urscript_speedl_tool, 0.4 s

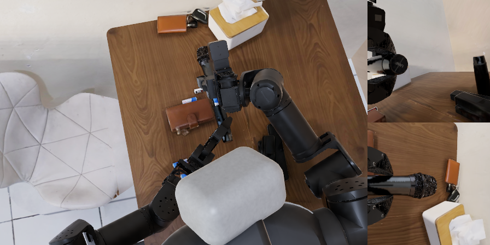R 80 1266 563, -14 82 55, 97 0 25, 36. L 128 1273 420, 58 9 81, -18 98 1, 35. Camera 1408, 0 95 31, 100 0 0

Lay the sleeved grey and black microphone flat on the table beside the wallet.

speedl(in_tool([0.000, 0.000, 0.000, 0.00, 0.00, 0.00]), a=5) # right
rq_move(255) # right
speedl(in_tool([-0.024, 0.000, 0.020, 0.00, 0.00, 0.00]), a=5) # left
rq_move(255) # left
